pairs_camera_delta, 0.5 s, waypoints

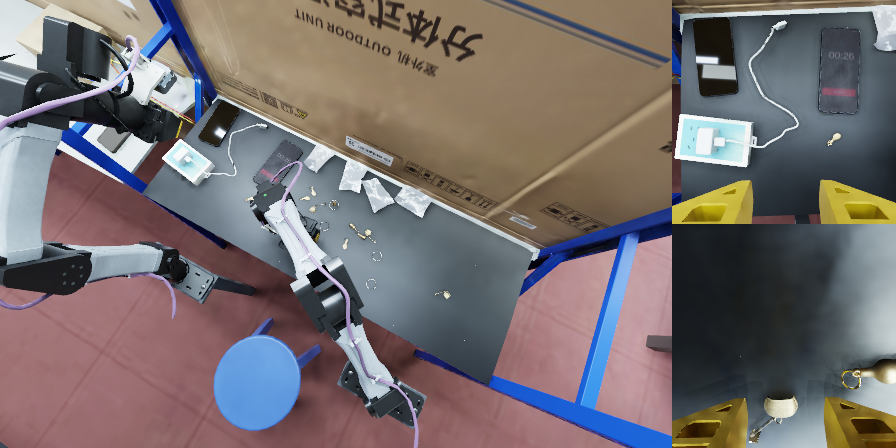R -74 61 844, 29 43 86, 49 -83 25, 30. L -335 -205 604, 24 -16 96, 86 48 -13, 25. Camera 847, 1 -28 -96

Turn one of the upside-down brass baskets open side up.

R: position x=+13 y=+12 z=+4 rotation rx=-2.0 ry=+3.5 rz=-0.4 grip=+1 | L: position x=+0 y=+0 z=+0 grip=+1
